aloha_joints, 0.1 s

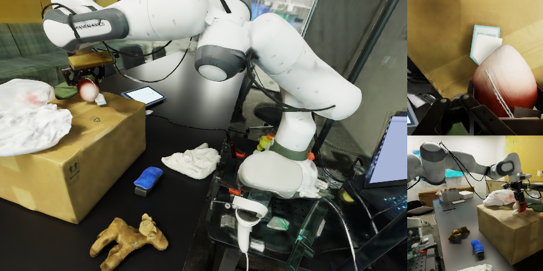R joints 38 62 -57 -63 38 114 19, 789 48 323, 12 -22 -97, 48 87 -14, 67. Camera 185 661 647, 16 -84 -52, -95 -28 16
[0.660, 1.081, -0.988, -1.105, 0.672, 1.988, 0.332, 0.74]

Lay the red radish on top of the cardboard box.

[0.652, 1.108, -0.993, -1.057, 0.670, 1.964, 0.391, 0.30]
